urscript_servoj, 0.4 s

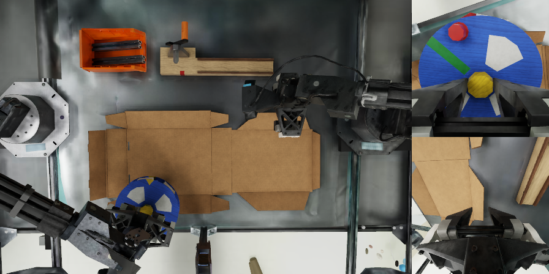R joints -11 -4 42 12 55 -18, 12 -202 70, -17 0 -98, 98 0 -17, 45. L joints -36 11 6 3 75 69, -230 142 139, 4 0 -100, 29 96 1, 30. Camera -22 5 864, -3 -1 -100, 0 -100 1
servoj([-0.1858, -0.0785, 0.7281, 0.2147, 0.9680, -0.3112]) # right
rq_move(40) # right
servoj([-0.6346, 0.1936, 0.1009, 0.0462, 1.3011, 1.2074]) # left
rq_move(113) # left

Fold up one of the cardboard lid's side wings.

rq_move(37) # right
servoj([-0.6532, 0.2162, 0.0701, 0.0280, 1.2860, 1.2723]) # left
rq_move(255) # left
